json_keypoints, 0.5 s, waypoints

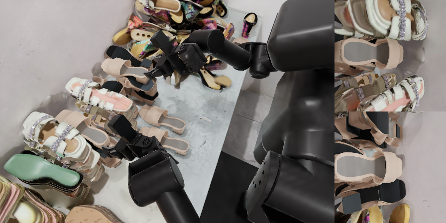R 506 -125 264, 78 -3 -63, 2 -100 6, 76. L 471 210 252, 83 -5 -55, -8 -100 -4, 69. Camera 178 386 929, 22 -46 -86, -89 -45 0
{"right": {"points": [412.0, -122.1, 339.4, 504.9, -77.6, 261.4, 506.4, -173.0, 267.3]}, "left": {"points": [370.6, 215.4, 318.1, 467.0, 165.5, 250.2, 474.4, 254.3, 253.9]}}

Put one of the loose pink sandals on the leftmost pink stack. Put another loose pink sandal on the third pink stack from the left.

{"right": {"points": [399.0, -124.2, 345.4, 493.9, -78.9, 270.3, 496.1, -174.4, 276.5]}, "left": {"points": [355.2, 217.2, 322.7, 453.1, 167.6, 256.6, 460.2, 256.9, 261.0]}}
